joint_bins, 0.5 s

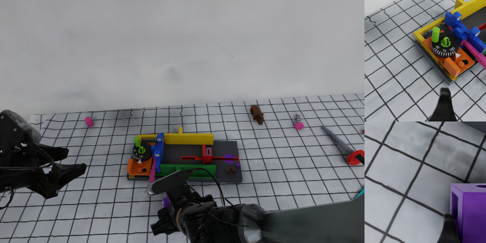R joints 68 115 -64 -54 26 85, 248 69 32, 48 24 -85, 45 -89 0, 50. L joints 34 66 -39 -59 62 99, 276 273 207, 60 -50 -63, -64 -77 0, 56. Camera 24 39 577, 69 2 -72, -1 -100 -4

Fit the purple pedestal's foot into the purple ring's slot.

130 114 120 158 143 96 18 128 128 128 128 128 128 144
